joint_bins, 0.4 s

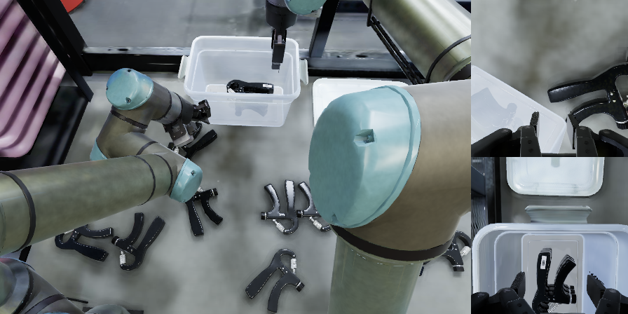R joints 99 -57 66 -100 -90 -79, 691 -62 202, 0 0 -100, -100 2 0, 73. L joints 61 -77 129 -171 -93 -52, 539 143 100, 39 -27 -88, -30 87 -40, 35. Camera 75 1 765, 47 5 -88, 5 -100 -2

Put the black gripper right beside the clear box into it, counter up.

128 128 128 128 128 128 212 123 146 138 86 153 196 102
